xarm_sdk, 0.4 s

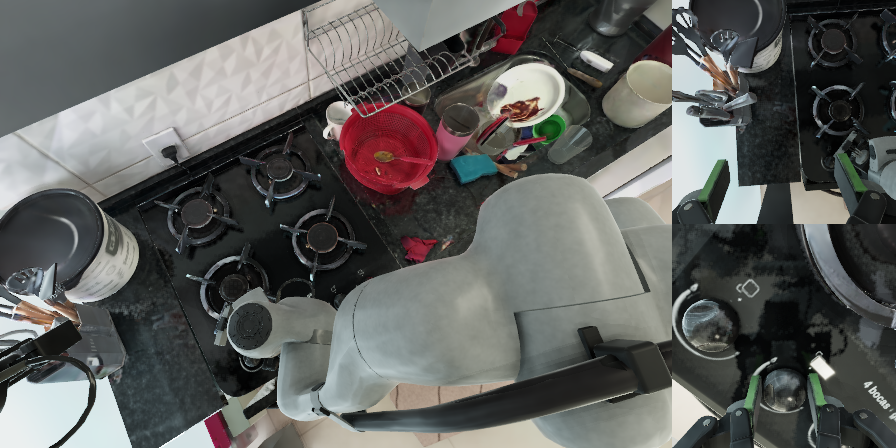R 251 107 11, 1 0 -100, 76 -65 0, 40. L 346 336 430, 44 -1 -90, -2 -100 0, 85. Camera 139 24 904, 30 -18 -93, -52 -86 0
right.set_servo_cartesian([250.5, 107.1, 10.5, 179.8, -0.4, 49.5])
right.set_gripper_position(399)
left.set_servo_cartesian([345.5, 335.7, 430.2, -180.0, -26.4, -1.1])
left.set_gripper_position(845)

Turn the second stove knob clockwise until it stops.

right.set_servo_cartesian([247.0, 105.4, 8.5, 179.8, 0.0, 4.9])
right.set_gripper_position(0)
